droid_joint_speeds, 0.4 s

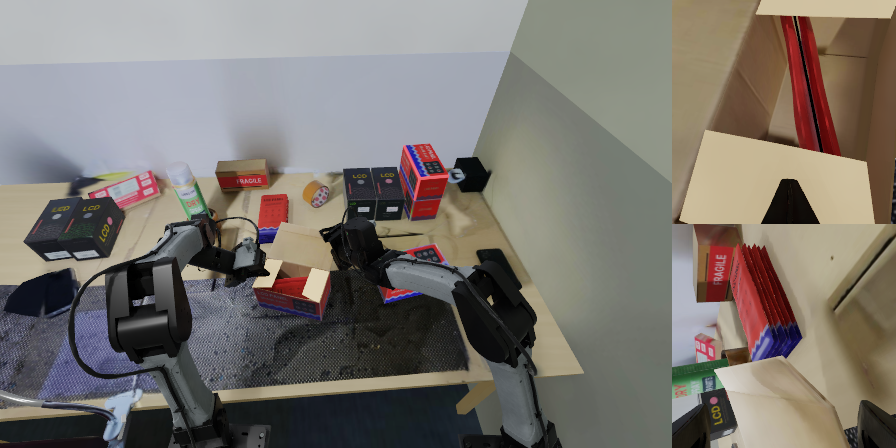R joints 41 124 88 10 0 84, 465 96 128, 68 58 -45, -26 -38 -89, 69. L joints 13 107 78 -61 49 105, 360 261 117, 17 -74 -65, -98 -5 -19, 0. Camera -106 49 810, 68 3 -73, 4 -100 -1

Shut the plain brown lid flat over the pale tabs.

[0.13, -0.30, -0.07, -0.33, -0.15, -1.51, 0.29, 0.00, 0.01, 0.01, -0.01, -0.01, 0.02, 1.00]
